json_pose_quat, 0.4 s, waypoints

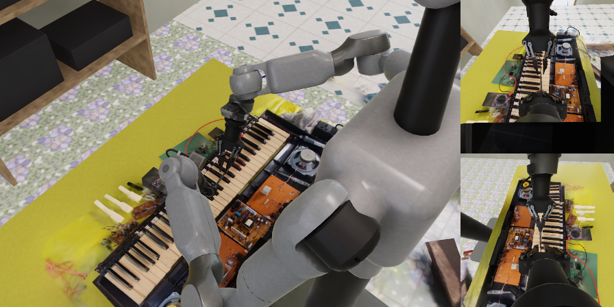R 465 -31 157, -10 41 -90, 97 24 0, 20. L 450 32 134, 11 -53 -84, -98 -20 0, 7. Camera -98 551 1224, 43 -47 -77, -74 -68 0
{"right": {"position": [0.465, -0.031, 0.157], "rotation": [0.173, -0.603, -0.767, -0.133], "gripper": 0.020}, "left": {"position": [0.450, 0.032, 0.134], "rotation": [0.178, 0.744, -0.606, 0.221], "gripper": 0.007}}

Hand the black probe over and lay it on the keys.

{"right": {"position": [0.527, -0.152, 0.156], "rotation": [0.139, -0.494, -0.854, -0.082], "gripper": 0.021}, "left": {"position": [0.436, 0.122, 0.110], "rotation": [0.188, 0.709, -0.646, 0.209], "gripper": 0.000}}
